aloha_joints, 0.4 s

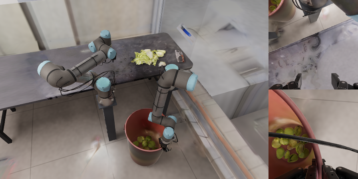R joints 230 -38 112 -162 -92 45, -490 -59 -216, 4 1 -100, -99 -10 -4, 11. L joints 30 -136 134 -95 -83 -37, 253 198 228, 17 -5 -98, 38 93 2, 64. Camera -995 399 1251, 62 -23 -75, -32 -95 2
[0.532, -2.373, 2.334, -1.662, -1.454, -0.645, 0.73, 4.016, -0.669, 1.958, -2.830, -1.602, 0.780, 0.13]

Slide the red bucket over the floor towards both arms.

[0.532, -2.373, 2.334, -1.662, -1.454, -0.645, 0.73, 4.074, -0.663, 1.933, -2.812, -1.602, 0.784, 0.00]
